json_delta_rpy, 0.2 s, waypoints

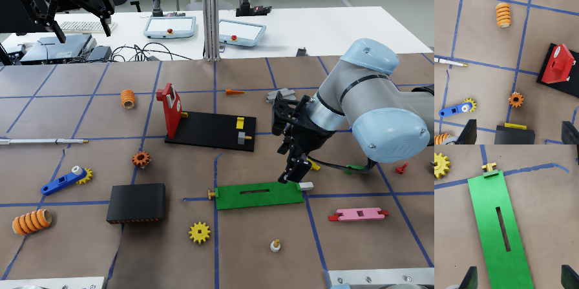R 338 -165 106, 1 30 -95, 99 -16 -5, 88. L 496 256 370, 12 -1 -99, 18 -98 3, 87. Camera -16 -11 612, 65 0 -76, -2 -100 -2

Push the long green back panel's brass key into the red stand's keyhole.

{"right": {"position": {"x": -19.1, "y": 8.5, "z": -22.8}, "rotation": {"roll": 2.5, "pitch": -2.7, "yaw": 11.8}}}
